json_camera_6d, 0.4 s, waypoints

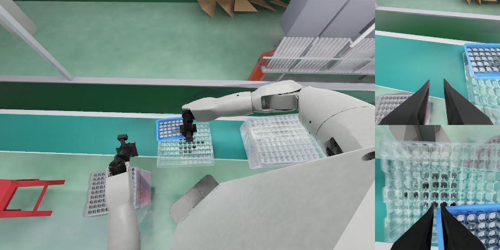R 6 83 868, 2 73 69, -100 6 -3, 14. L -332 112 792, -9 -39 92, 99 -12 5, 29. Base. Head -38 63. Camera 900, -1 -45 -90
{"right": {"position": [0.006, 0.083, 0.868], "rotation": [0.069, 0.684, -0.727, -0.997, 0.065, -0.034], "gripper": 0.014}, "left": {"position": [-0.332, 0.112, 0.792], "rotation": [-0.087, -0.914, -0.396, 0.992, -0.116, 0.050], "gripper": 0.029}, "base": [0.000, 0.000, 0.000], "head": [-0.660, 1.102]}

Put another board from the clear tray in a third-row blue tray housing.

{"right": {"position": [0.040, 0.104, 0.867], "rotation": [0.052, 0.686, -0.726, -0.998, 0.058, -0.017], "gripper": 0.014}, "left": {"position": [-0.333, 0.112, 0.792], "rotation": [-0.087, -0.914, -0.396, 0.992, -0.117, 0.051], "gripper": 0.030}, "base": [0.000, 0.000, 0.000], "head": [-0.660, 1.103]}
